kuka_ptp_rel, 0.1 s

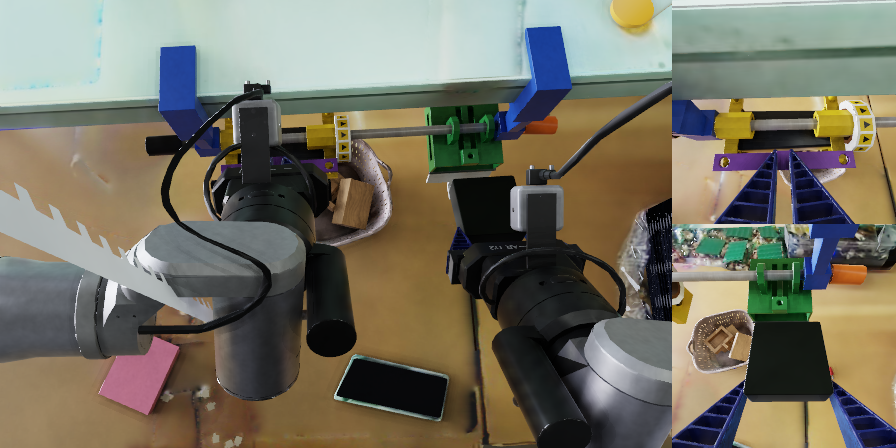R joints -71 -77 38 -145 -64 92 -10, 390 -187 334, 68 4 -73, 5 -100 0, 77. L joints -109 55 -77 -117 63 87 -7, 472 73 351, 72 5 -69, 6 -100 -1, 14. Camera 253 2 924, 24 0 -97, 0 -100 0

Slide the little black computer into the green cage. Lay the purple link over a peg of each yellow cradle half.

R: GRIP(35.6)
L: PTP_REL {A1 0.18, A2 -0.13, A3 -0.18, A4 -0.09, A5 -0.29, A6 -0.04, A7 -0.26}
L: GRIP(0.0)
